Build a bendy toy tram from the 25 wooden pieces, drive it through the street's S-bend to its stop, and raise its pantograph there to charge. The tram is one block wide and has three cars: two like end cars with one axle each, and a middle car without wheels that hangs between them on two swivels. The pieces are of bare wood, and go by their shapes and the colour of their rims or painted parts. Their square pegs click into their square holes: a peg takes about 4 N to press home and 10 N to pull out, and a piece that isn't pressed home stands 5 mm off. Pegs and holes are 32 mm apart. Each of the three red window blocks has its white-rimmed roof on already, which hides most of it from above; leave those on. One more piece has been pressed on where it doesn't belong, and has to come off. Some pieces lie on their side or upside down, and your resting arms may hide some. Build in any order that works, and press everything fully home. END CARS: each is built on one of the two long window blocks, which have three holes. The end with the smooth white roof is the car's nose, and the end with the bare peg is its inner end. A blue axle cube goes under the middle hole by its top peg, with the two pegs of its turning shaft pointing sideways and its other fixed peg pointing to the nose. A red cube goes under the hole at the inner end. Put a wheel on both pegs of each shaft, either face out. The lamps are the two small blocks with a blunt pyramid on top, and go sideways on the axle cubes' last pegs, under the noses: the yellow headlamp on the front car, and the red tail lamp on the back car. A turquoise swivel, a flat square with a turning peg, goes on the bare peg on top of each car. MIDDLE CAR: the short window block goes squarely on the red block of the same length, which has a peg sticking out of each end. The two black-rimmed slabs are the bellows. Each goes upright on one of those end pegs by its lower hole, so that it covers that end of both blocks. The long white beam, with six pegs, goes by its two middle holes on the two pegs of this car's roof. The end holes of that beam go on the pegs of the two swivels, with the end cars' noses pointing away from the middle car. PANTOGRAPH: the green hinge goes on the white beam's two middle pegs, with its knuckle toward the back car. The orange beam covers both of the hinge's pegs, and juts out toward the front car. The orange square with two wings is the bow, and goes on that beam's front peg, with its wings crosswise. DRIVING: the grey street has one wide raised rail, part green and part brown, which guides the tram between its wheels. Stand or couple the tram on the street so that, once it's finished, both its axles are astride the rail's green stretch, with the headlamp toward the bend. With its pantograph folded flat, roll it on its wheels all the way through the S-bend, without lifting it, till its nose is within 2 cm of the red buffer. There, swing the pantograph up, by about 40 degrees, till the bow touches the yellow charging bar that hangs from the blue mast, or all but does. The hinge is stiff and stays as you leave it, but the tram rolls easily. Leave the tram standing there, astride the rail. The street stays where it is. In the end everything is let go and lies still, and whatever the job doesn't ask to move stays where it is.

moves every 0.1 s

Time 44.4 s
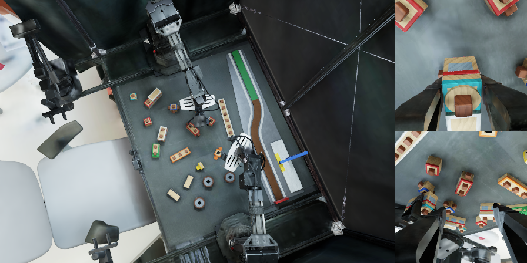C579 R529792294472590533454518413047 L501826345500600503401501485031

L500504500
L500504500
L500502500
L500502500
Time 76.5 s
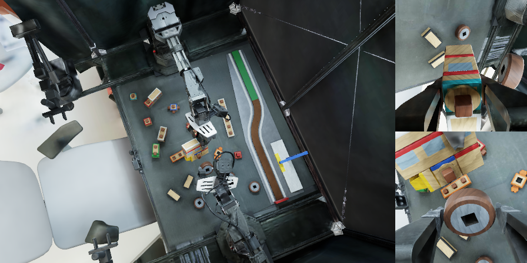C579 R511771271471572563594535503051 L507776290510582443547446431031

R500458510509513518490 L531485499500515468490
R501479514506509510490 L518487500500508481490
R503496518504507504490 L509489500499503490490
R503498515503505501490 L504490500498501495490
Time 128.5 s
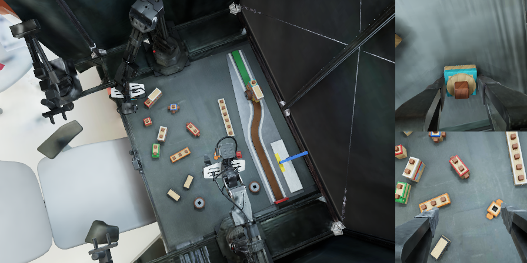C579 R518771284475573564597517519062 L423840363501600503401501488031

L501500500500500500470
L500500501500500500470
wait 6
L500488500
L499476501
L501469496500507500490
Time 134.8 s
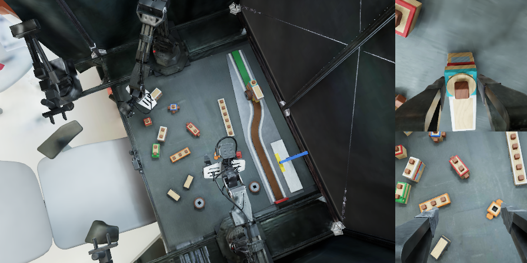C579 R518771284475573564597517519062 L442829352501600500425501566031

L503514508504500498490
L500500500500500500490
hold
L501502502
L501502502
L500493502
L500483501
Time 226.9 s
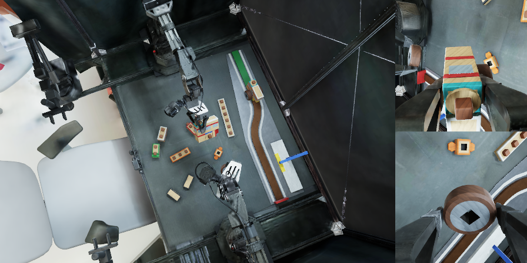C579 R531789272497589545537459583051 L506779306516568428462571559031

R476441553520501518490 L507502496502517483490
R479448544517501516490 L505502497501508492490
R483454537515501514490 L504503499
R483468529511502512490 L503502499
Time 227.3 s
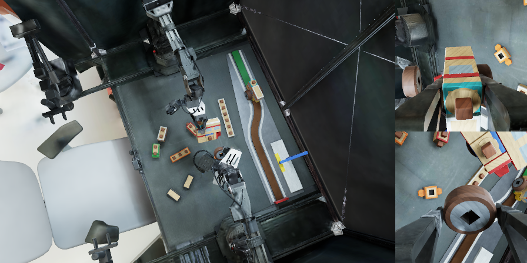C579 R524775286483578560545452575051 L506779305515567427479574564031

R482477524508502511490 L503503499
R487485515504502507490 L503503499
R493488508503502505490 L503503499
R496490504502501503490 L502502500
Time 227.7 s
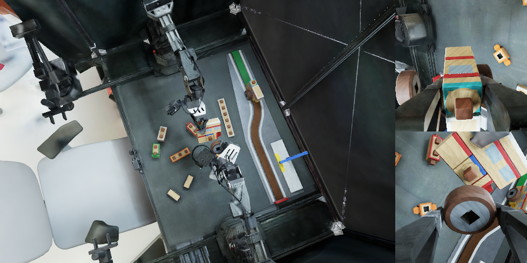C579 R521772291479575563549452573051 L507780305515568428478574564031

R497492503502501502490
R498492503
R498491503
R499494502
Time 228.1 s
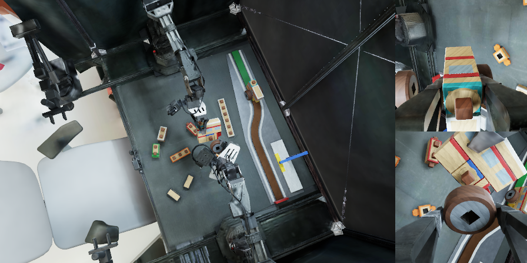C579 R520771291479574564550452572051 L507780305515567428478574564031

R499496501
R499497500
R499498500
hold
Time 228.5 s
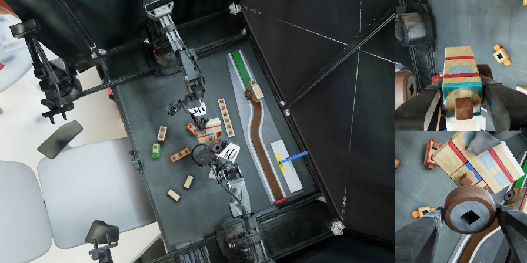C579 R520770291478573565550452572051 L507780305515567428477574564031

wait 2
R498502502499501502490
R496502503499502503490
R496504505499503504490
R496505505498503504490
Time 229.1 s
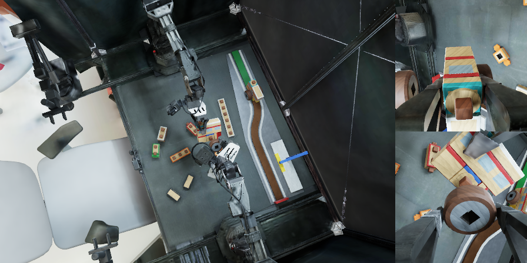C579 R519770292478573565554454571051 L507780305515567428477573564031

R496506506498503503490
R496506505498503503490
R496505505499502503490
R496506506499502502490
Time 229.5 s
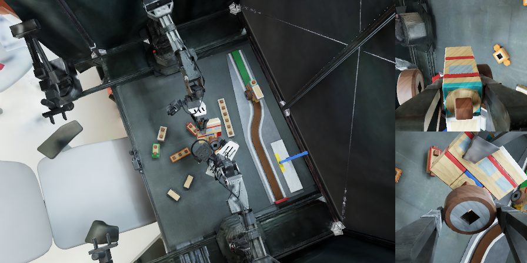C579 R518772294477573564558457569051 L507780305515567428477573564031

R497506506
R496506505499501501490
R497506506
R498506505
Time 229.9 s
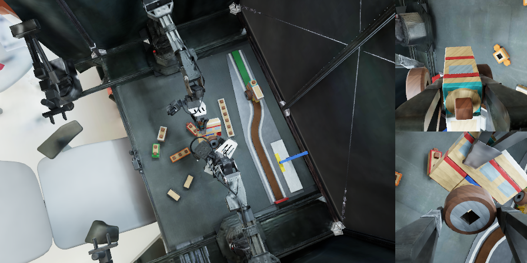C579 R517774296477573564559458569051 L507780305515567428477573564031

R498504504
R499503502
R499503502
R499505503
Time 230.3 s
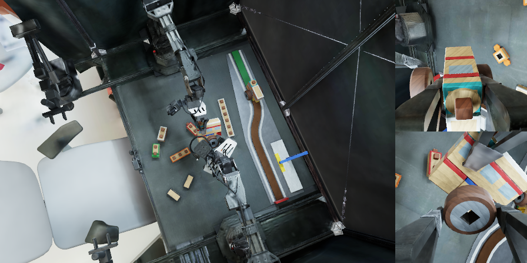C579 R516774296477573564559458569051 L507780305515567428477573564031

R499505503
R499504503
R500504502
R500504501
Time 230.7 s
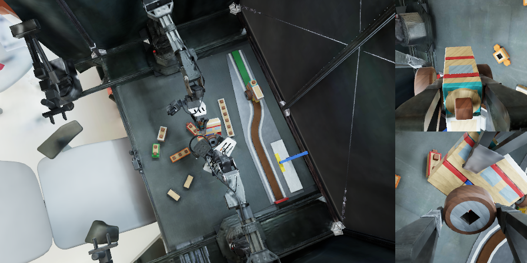C579 R516775297477573564559458569051 L507780305515567428477573564031

R500503501
R500503501
R500503501
R500504501
R500504501
R500503501
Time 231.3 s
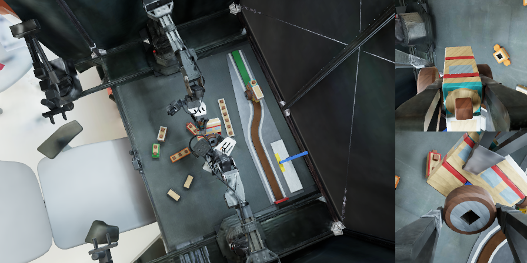C579 R516776298477573564559458569051 L507780305515567428477573564031

R499503502
R499504502
R499504502
R500502501
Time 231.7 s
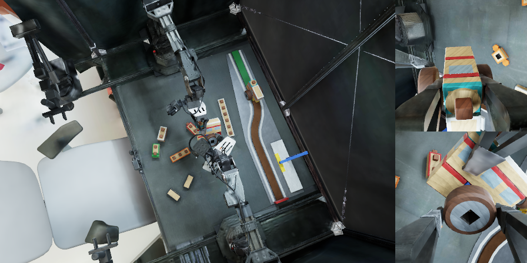C579 R516776298477573564559458569051 L507780305515568428477573564031

R500502501 L501497499
R500502501 L501498499
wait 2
R500500500 L501498499
R500500500
L501498499
hold
R504492493
R507484486 L501498499
R512476484502500498490
R515474486504499496490
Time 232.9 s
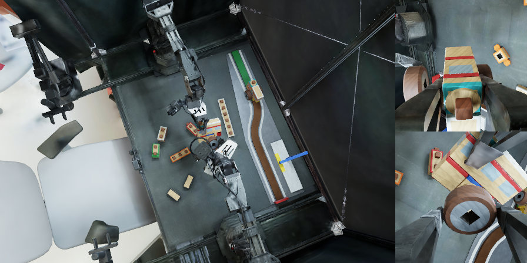C579 R517772294477573564558457569051 L507780305515567428477574564031

R516476490505499495490
R516479493504500496490
R511488496502501498490
R506496497
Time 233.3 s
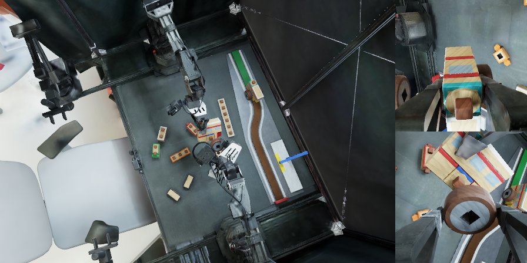C579 R520767292479572566556453568051 L507780305515567428477574564031

R498506500499501502490
R493514502497501504490
R494514501496501503490
R498510499497501501490
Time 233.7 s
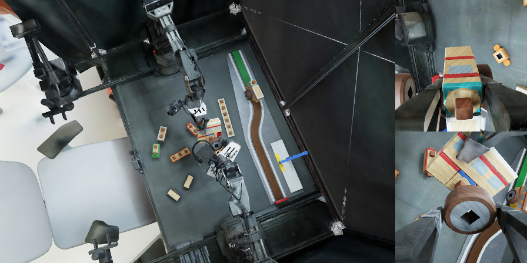C579 R519769293478572566558455568051 L507780305515568428477573564031

R499507497
R500505497
R501505498
R501505498
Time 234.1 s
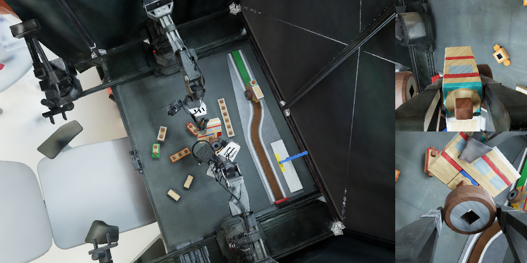C579 R519769293478572565558456568051 L507780305515568428477573564031

R501504498
R501503498
R500501499
hold
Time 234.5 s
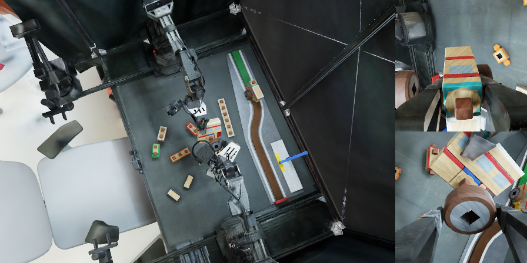C579 R519770293478573565558456569051 L507780305515568428477573564031

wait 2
R499501502
R497503504500500501490
R497503504
R497504504500501502490
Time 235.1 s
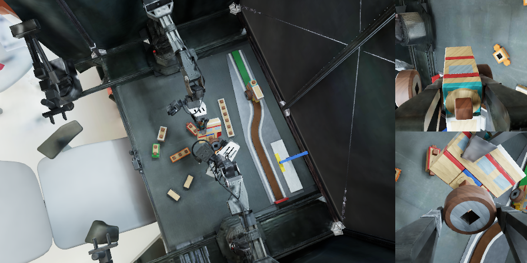C579 R519771293478573565558457569051 L507780305515568428477573564031

R496505505
R496504504
R497505504
R497505505499500501490
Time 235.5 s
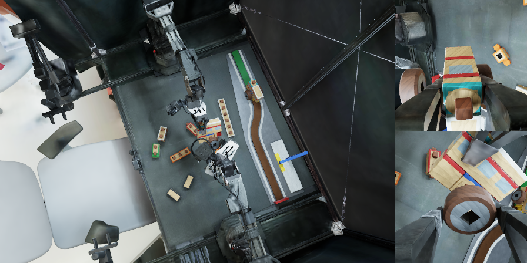C579 R518773295477573565560458568051 L507780305515568428477573564031

R498504504
R498504504
R498504506
R499503505
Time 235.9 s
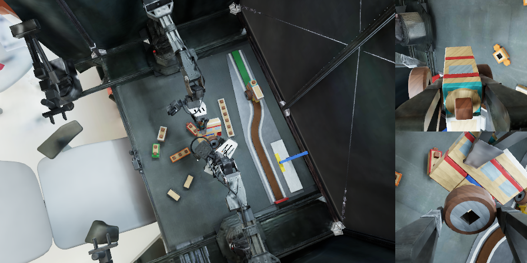C579 R517774296477573564560459569051 L507780305515568428477573564031

R499502505
R498502505
R498502504
R499502503
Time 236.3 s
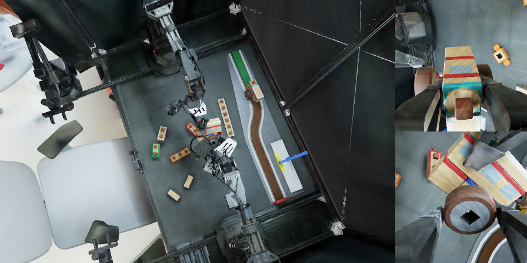C579 R517776297477573564560459569051 L507780305515568428477573564031

R499501503
R499501503
R499501502
hold
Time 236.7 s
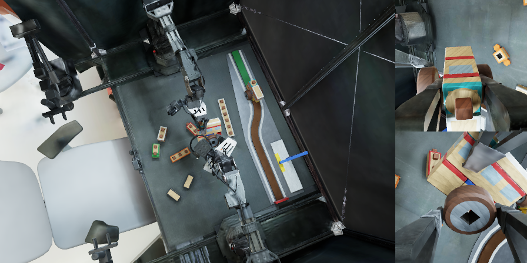C579 R516776297477573564560459568051 L507780305515568428477573564031

R499500502
R499500502
R499501502
R499500502
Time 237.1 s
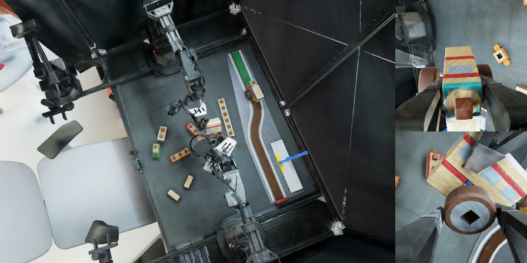C579 R516776298477573564560458568051 L507780305515568428477573564031

R499501502
R499503502
R499502502
hold
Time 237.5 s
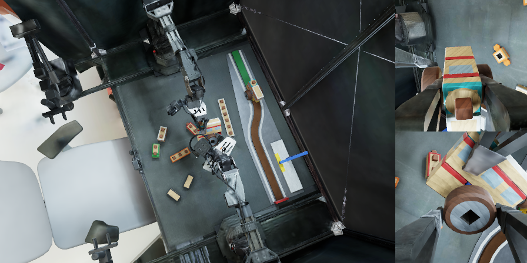C579 R516777298477573564560459568051 L507780305515568428477573564031

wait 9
R499502501 L501497499499500499490
R500504502 L501494498498500499490
R499504503 L501492497497500498490
R500504502 L502492497497500498490
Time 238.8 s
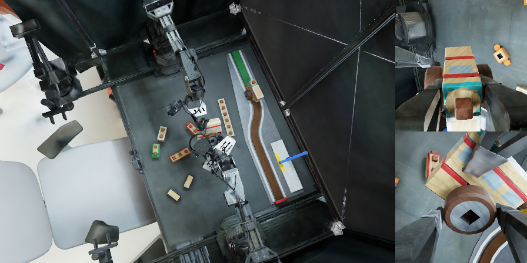C579 R516777299477573564560458568051 L507780305515567428477574564031

R500504502 L502490496496500498490
R500505501 L502488495496500498490
R499504502499500500490 L503486495495500497490
R499505501 L502486495495500497490
R500505501 L502486495495500497490
R499504502 L502487495495500497490
R500504501 L502489496496500498490
R500503502 L502492498497500498490
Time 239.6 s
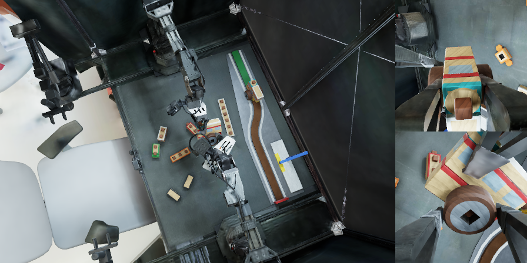C579 R516778299477573564560459569051 L507779304515567427477574563031

R500502502500500500490 L501495499498500499490
R500501502 L501498500500500499490
R501500502 L500500501500500500490
R501499502 L500502502501500500490
L500502502
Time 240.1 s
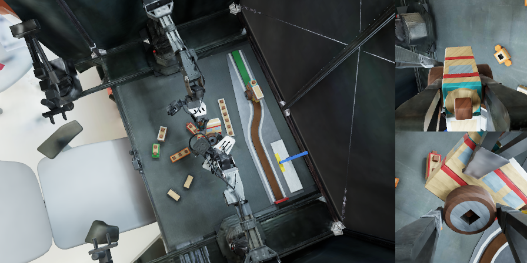C579 R515778299477573564559459569051 L507780305515567427477574564031

R501497499
R502495496
R502496497
R502496497
R502496498 L500501502
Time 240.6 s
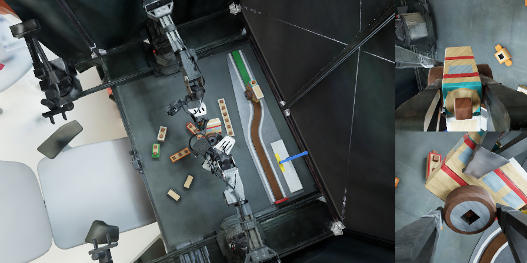C579 R516778299477573564559459569051 L507780304515567427478574563031

R502496498 L500502501
R502496498 L500502501
R502496498 L500502501
R501496498 L499502501
R501497498 L499502502
R501497499 L500501502
R501497499 L500502502
R501497498501500501514 L500502502
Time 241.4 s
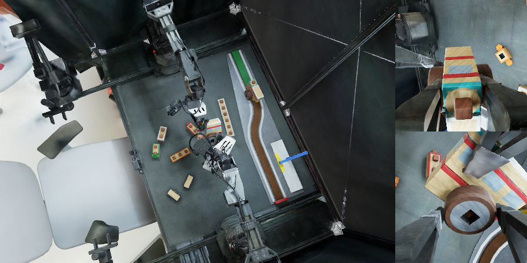C579 R516777299477573564559459569051 L507779304515567427478574563031

R501497498501500501512 L500502502
R501498498501501501510 L500502502
hold
hold
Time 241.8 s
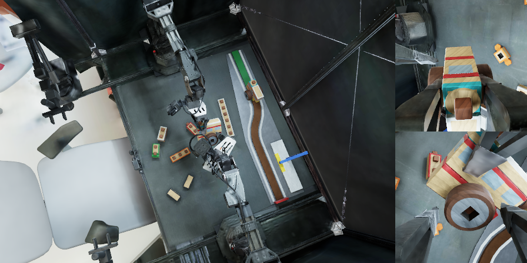C579 R516777298476573564560459569061 L507780305515567428478574564031

hold
hold
R503492494500500500500 L498514511507502500490
R505485488 L497529521515505501490
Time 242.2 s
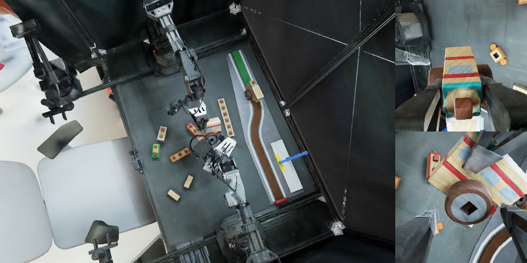C579 R516776297476573564560459569061 L507783307514571431478570568031

R506480483 L496546539525508502490
R507478483 L495556552531510503490
R505483490 L492559564535511506490
R503489497 L490557569536511508490
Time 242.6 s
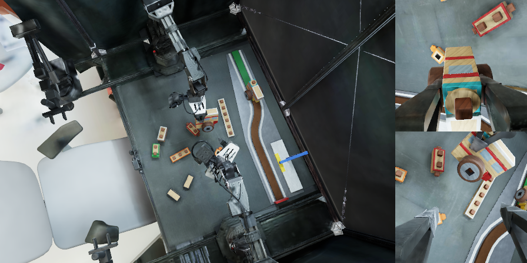C579 R518771291476573564559459569061 L505800326504591458485542590031

R502494502 L489548575536510509490
R502495503 L489542579537509511490
R502495503 L495532583536503513490
R501495503 L500524586536496513490
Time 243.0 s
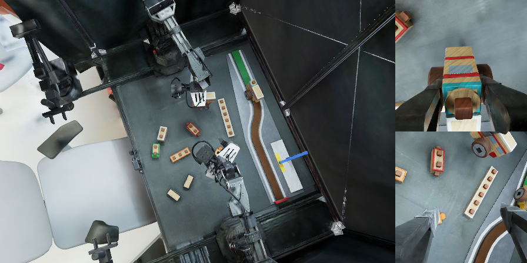C579 R518770292476573564560459569061 L502812354491600499489500599031

R501496503 L515514584532481511490
R500498501 L526507580529468508490
L542503568521454501490
L552501558515446494490
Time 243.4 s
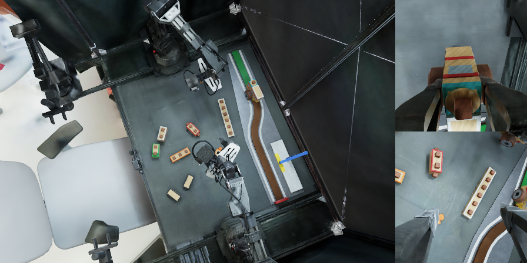C579 R518769292476573564560459569061 L513814380480596521448471580031

L560499548508443488490
L564498544504443484490
L564497548502443482490
L562496552502444482490
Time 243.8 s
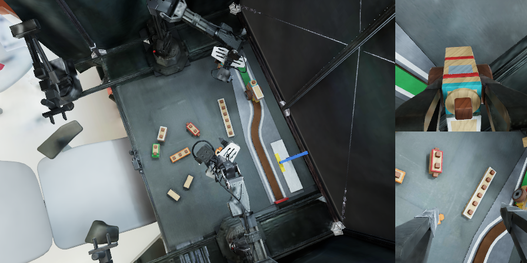C579 R518769292476573564560459569061 L534813397487598512404484521031

L554496554502449484490
L547497553501454486490
L536501541500465489490
L528504531500474492490
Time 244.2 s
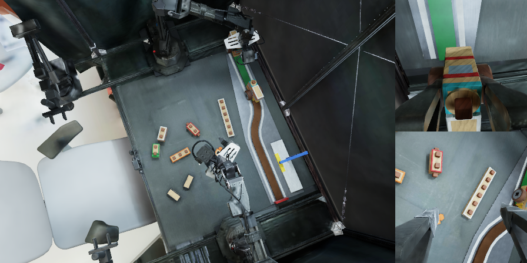C579 R518769292476573564560459569061 L548812413497600508405500467031

L517511511499489496490
L510516495498500499490
L505513492498503501490
L501509494499503501490
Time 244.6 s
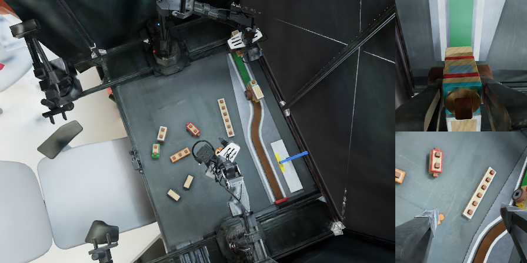C579 R518769292476573564560459569061 L552815414500600506408503462031

L499506496
L498504496
L498504497
L498504497
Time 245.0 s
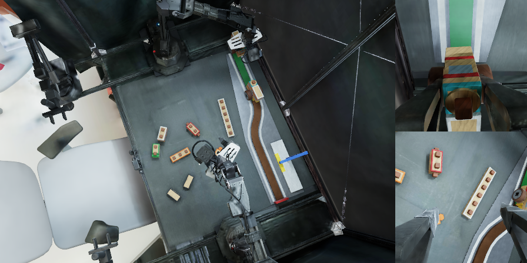C579 R518769292476573564560459569061 L552816414500600506407503463031

L498503498
L499502498
L500501499
hold
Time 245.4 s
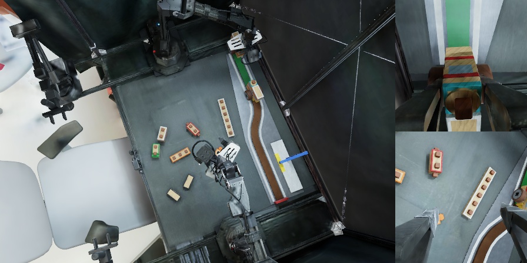C579 R518769292476573564560459569061 L552817413499600506407502464031

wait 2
L501503499
L500506498500501501490
L500507497
L499508497499502501490
L500509497
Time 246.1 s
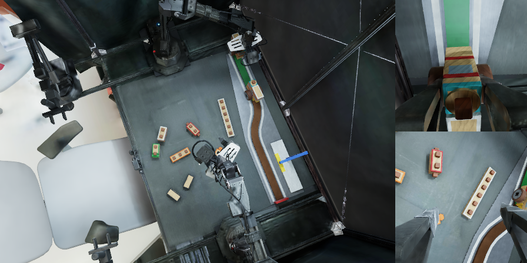C579 R518769292476573564560459569061 L552819413499600506406501466031

L500509497
L500509498
L499509498
L499506498
